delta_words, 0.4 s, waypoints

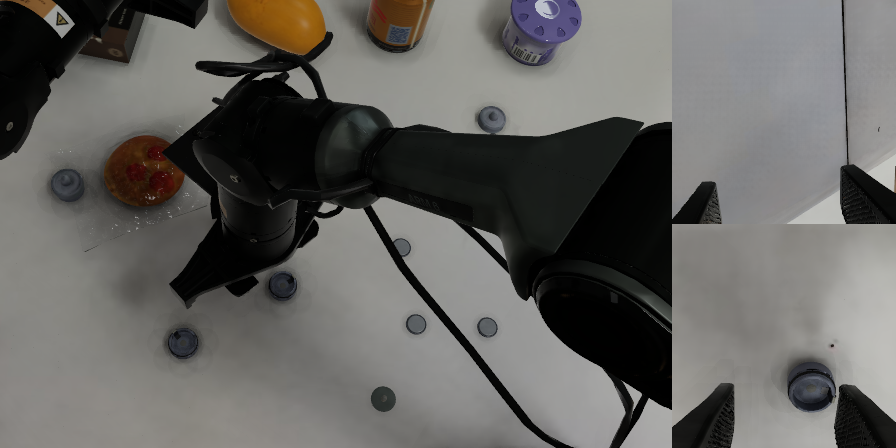R -1 654 234, 2 100 -2, 74 0 67, 41. L -93 465 456, 42 10 90, 90 8 -43, 50. Camera 708, 10 92 39, 99 -10 0

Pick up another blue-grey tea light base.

R right 23 up 3 near 5 tipaway 1 cw 12 tipleft 1 open 1 L right 118 down 2 near 13 tipaway 1 cw 12 tipright 1 open 1
